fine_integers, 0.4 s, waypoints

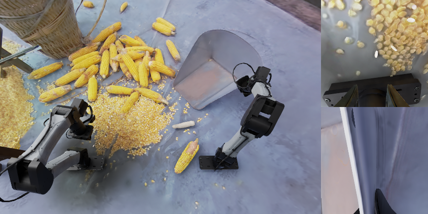R 428 -513 120, 61 2 -79, -67 -52 -53, 3. L 109 332 108, -9 0 -100, -16 -99 1, 29. Camera -166 -32 972, 46 -1 -89, 0 -100 1
42815,-51269,12048,-23536,13080,-7952,336,10941,33212,10771,31256,-2513,-1447,2950

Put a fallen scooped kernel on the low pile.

42801,-51504,12125,-23529,13139,-8029,0,10652,33210,9506,31316,-2534,-1574,2906
